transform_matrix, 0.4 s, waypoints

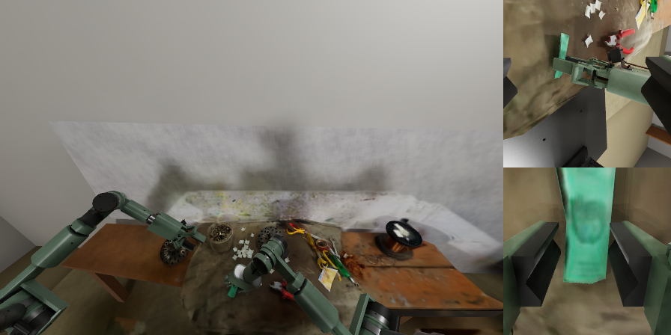R 403 66 29, 20 30 -93, -25 -90 -34, 31. L 477 205 207, -8 -76 -65, -8 -64 76, 73. Base. Camera 98 0 805, 85 -1 -53, 0 -100 1
right matrix: 0.947 -0.252 0.197 0.403 -0.303 -0.905 0.299 0.066 0.102 -0.343 -0.934 0.029; gripper: 0.031
left matrix: 0.994 -0.079 -0.076 0.477 -0.109 -0.642 -0.759 0.205 0.011 0.762 -0.647 0.207; gripper: 0.073
base: 0.000 0.000 0.000

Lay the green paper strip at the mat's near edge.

right gripper: 0.065
left matrix: 0.994 -0.079 -0.075 0.477 -0.109 -0.643 -0.758 0.206 0.012 0.762 -0.647 0.207; gripper: 0.075
